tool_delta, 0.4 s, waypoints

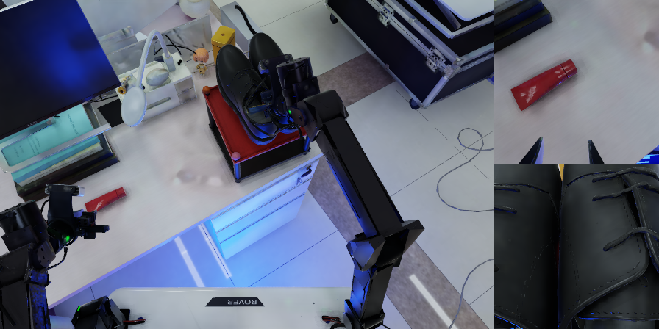R 54 630 502, -27 69 67, 94 4 34, 14. L -384 732 241, 5 75 66, 100 -1 -7, 29. Camera 908, -1 89 46, 100 1 0

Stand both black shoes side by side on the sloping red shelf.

R509497511507505500486 L500500500500500500501
